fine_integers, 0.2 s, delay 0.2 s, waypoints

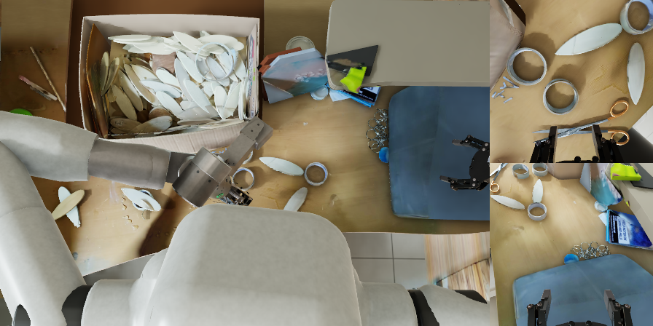R 284 -408 152, 36 61 -71, 93 -33 18, 69. L 235 26 57, 7 -23 -97, -62 -77 14, 45. Camera 52 6 1021, 25 0 -97, 1 -100 0
28446,-40777,15162,-21105,-16183,-10202,6902,23511,2570,5663,27743,-9605,2185,4525

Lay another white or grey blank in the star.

28465,-40790,15151,-21062,-16300,-10133,7016,23670,5238,5874,27820,-9485,2328,4638
